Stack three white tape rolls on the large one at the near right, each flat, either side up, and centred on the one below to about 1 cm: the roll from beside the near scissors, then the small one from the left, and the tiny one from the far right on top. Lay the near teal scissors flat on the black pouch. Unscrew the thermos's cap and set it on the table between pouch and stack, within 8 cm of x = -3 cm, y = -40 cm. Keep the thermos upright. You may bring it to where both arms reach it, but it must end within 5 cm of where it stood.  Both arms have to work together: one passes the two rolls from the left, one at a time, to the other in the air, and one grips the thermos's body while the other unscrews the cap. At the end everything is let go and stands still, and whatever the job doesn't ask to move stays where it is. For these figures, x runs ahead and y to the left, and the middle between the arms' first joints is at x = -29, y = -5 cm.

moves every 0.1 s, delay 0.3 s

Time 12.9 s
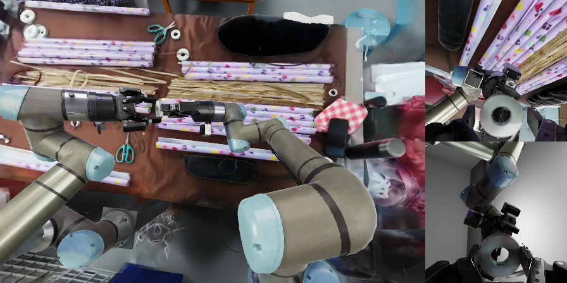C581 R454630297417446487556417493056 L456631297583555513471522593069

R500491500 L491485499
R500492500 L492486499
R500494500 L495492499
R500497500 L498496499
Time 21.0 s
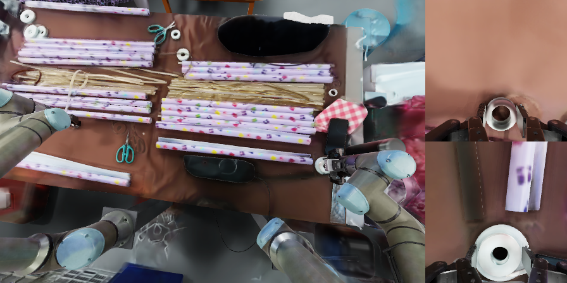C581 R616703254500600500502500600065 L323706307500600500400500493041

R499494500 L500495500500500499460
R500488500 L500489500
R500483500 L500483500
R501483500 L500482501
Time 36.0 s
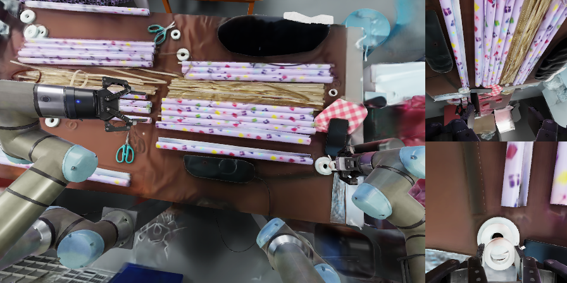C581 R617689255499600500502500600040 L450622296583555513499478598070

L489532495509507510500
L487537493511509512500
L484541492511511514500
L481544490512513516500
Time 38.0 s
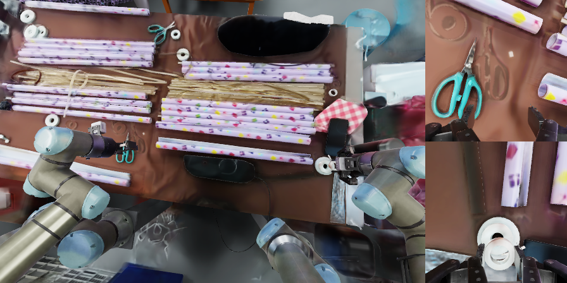C581 R618689254499600500502500600040 L404689271514599502598486516070

L485509491499510506500
L491506495499506504500
L496503497500503502500
hold
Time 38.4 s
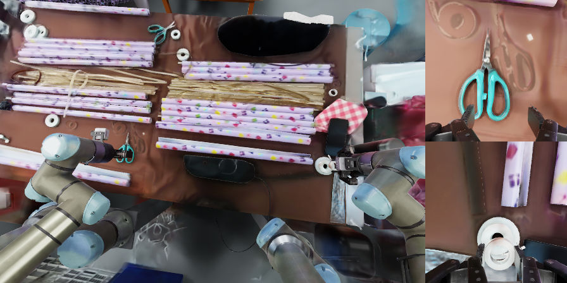C581 R618689254499600500502500600040 L395694266502600500600498496070

hold
hold
hold
R500505500 L499507500
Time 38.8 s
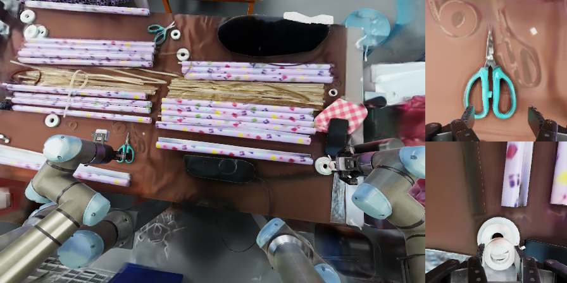C581 R618689254499600500502500600040 L393695265500600500600500492070

R500510500 L500513501
R500513500 L500517501
R500513500 L500517501
R500513500 L499516501
R500512500 L500514501
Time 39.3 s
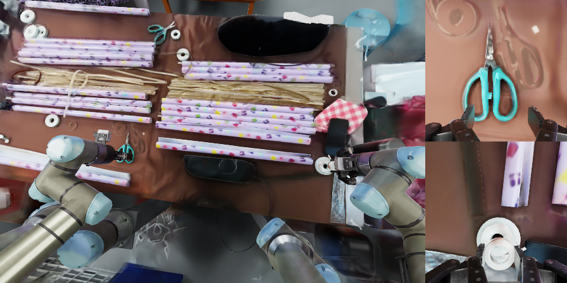C581 R618692255499600500502500600040 L393698265500600500600500492070

R500511500 L500512501
R500511500 L500512500
R500510500 L500510500
R500508500 L500508500
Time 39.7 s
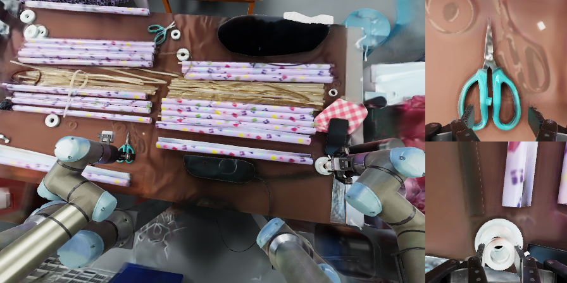C581 R618696255499600500502500600040 L393703266500600500600500491070

R500504500500500500514 L500504500500499500460
R500502500500500500513 L500503500500499500460
R500500500500500500513 L500501500500500500460
R500501500500500500507 L500501501500500500460
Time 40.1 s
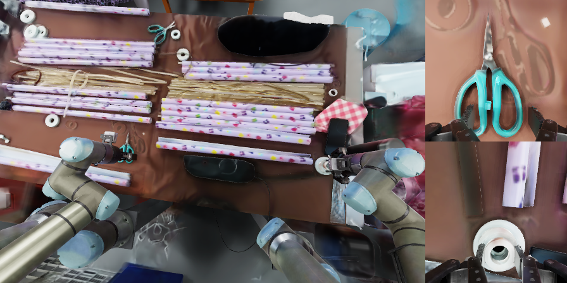C581 R618699255499600500502500600040 L393707266500600500600500492070

L499499499500500500460
L500499500500500500460
R500494500 L500492500
R500488500 L500488501
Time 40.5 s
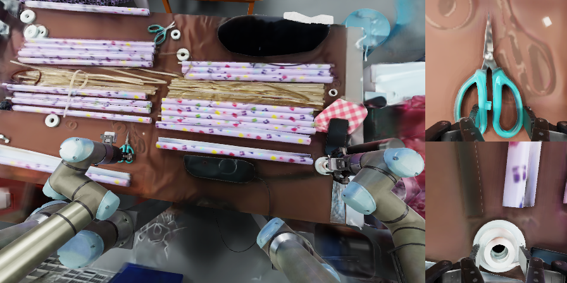C581 R618700255499600500502500600053 L393707266500600500600500492056

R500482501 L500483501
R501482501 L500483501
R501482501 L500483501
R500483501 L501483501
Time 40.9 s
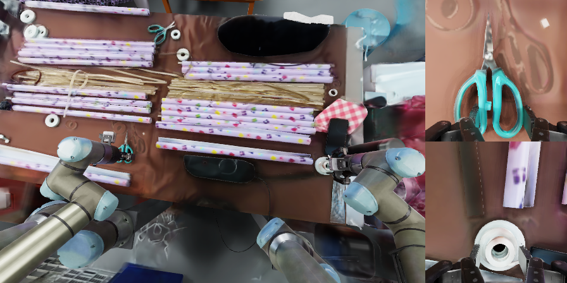C581 R617698254499600499502501600052 L393704265500600500600500492056

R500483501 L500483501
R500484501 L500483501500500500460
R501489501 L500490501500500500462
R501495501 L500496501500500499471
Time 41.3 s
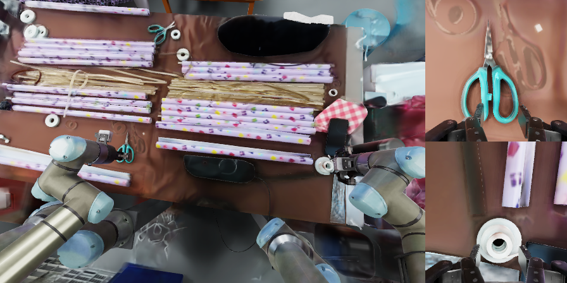C581 R617691254499600499502501600052 L393698265500600500600500492043

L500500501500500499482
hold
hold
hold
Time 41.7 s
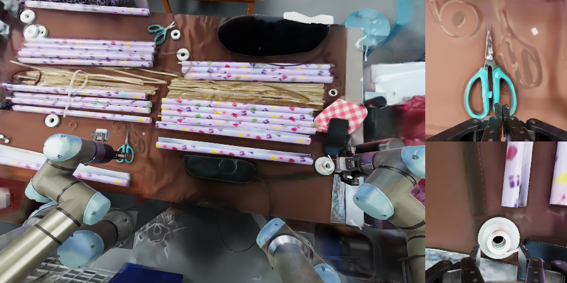C581 R617688254499600499502501600052 L393695266500600500600500492002

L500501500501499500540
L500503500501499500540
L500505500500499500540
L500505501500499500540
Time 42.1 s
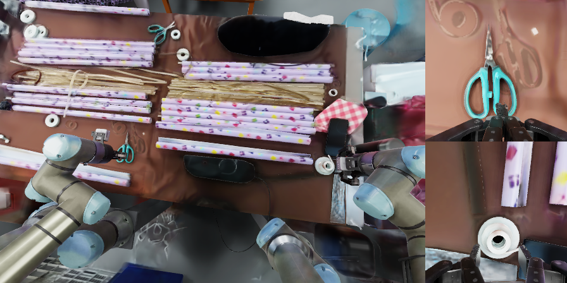C581 R618688254499600499502501600052 L393695266500600500600500492001

L500505500500499500540
L500505500500499500533
L500506500500499500521
L499506500500499500509
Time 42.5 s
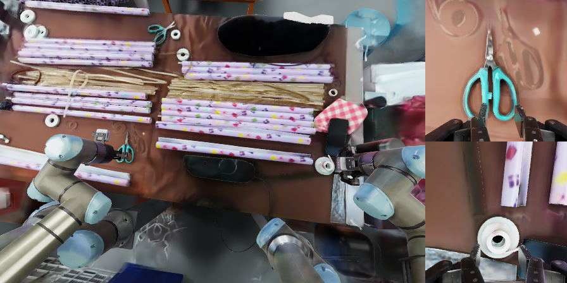C581 R618688255499600500502500600052 L393697266500600500600500493043

L499509500
L499513500
L500517500
L500513499
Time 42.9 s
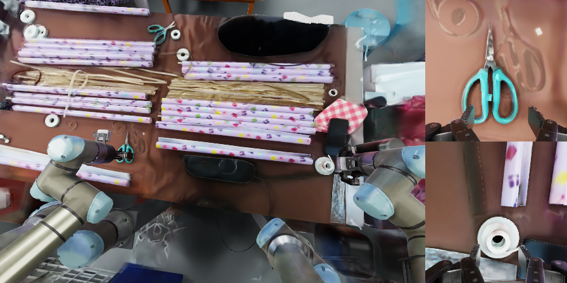C581 R618688255499600500502500600052 L393699266500600500600500494071

L500511499
L500511500
L500511500
L499508500
